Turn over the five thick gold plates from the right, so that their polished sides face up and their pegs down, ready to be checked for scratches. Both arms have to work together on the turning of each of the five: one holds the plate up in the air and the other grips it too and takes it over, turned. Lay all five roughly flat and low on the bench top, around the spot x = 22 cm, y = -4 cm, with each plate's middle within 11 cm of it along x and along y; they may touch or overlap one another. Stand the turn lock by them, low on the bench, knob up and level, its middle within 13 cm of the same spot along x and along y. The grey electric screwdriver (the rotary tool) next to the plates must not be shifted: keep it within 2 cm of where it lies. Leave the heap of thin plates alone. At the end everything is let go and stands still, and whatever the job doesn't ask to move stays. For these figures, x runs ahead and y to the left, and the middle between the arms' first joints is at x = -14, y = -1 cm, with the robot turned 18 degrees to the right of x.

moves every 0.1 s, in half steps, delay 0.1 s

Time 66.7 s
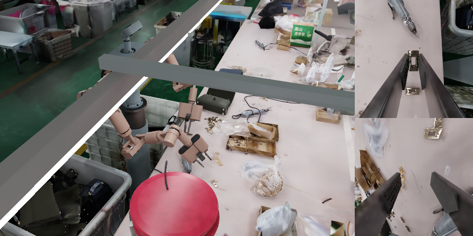C535 R545805578552584514426553459050e449775590 L516806648484584448404500528017e521768754

R514508480484512514500e524480489 L492512524519502493500e472512457
R512510479484512514500e522480486 L486510520520500495500
R513508478483510512500 L490510520520500495500
R512510479483510512500 L491510522520502495500
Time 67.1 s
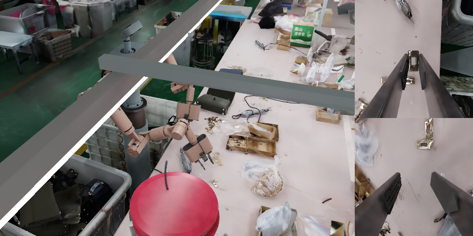C535 R547807575544590502418541461050e453771589 L514809653487590459404500529017e518768748

R512510481484512514500 L491510522519502493500e481502464
R512508481484512514500 L492510524519502493500e474506463
R514506480484510514500e531466493 L488512521520500495500
R514508480484512514500e533462490 L491512522520500495500
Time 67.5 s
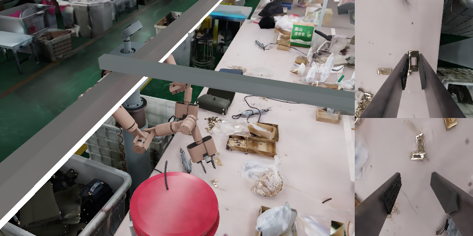C535 R549810570534593487411528465050e459765590 L513811658492596473405500530017e516767741

R512508479483510512500 L491510522517502494500
R509502488490506508500 L496504512511502496500e482504479
R507504491492506507500 L496504512509500497500e477506478
R508506487490508508500 L492506513512498498500
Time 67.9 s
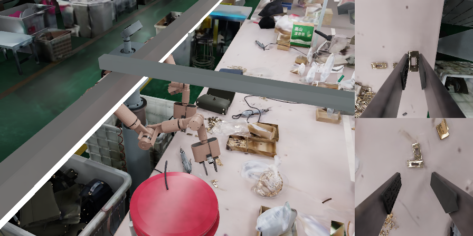C535 R551812566524594475406516469050e465758589 L512813663495599485405500531017e514766735

R509504488490506508500e524464491 L492508513512500498500
R509504490492504507500e523466487 L494506513509502497500
R509504488494504506500 L496506512508502497500
R507504489494504506500 L496506512508500497500e481508488
